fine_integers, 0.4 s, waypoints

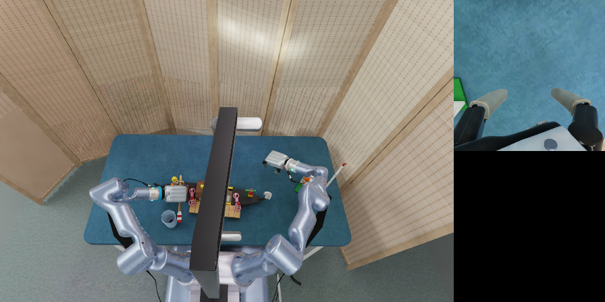R 513 -279 138, 0 1 -100, 59 81 0, 51, tips 3 64 133, 5 136 140, -7 87 84, -25 86 81, -44 91 80. L 345 201 100, 23 1 -97, 4 -100 0, 10, tips -1 76 133, 1 112 140, 11 83 87, 29 83 82, 48 89 80. Camera -164 -31 1333, 55 0 -83, 2 -100 2
51287,-27949,13752,-9708,-29854,-71,5086,339,6381,13295,503,13560,14044,-690,8678,8373,-2514,8630,8084,-4429,9084,8016,34538,20126,9969,-31115,-593,-3614,1009,-78,7569,13348,114,11171,14017,1112,8285,8691,2896,8347,8226,4776,8948,8003

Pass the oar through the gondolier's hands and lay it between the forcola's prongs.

51315,-27946,13779,-9570,-29878,3,5524,332,6475,13284,502,13452,14031,-690,8678,8372,-2514,8630,8084,-4429,9084,8015,34786,20068,8546,-30671,-713,-6190,0,-74,7548,13355,114,11139,14002,1113,8285,8692,2896,8347,8226,4776,8948,8001
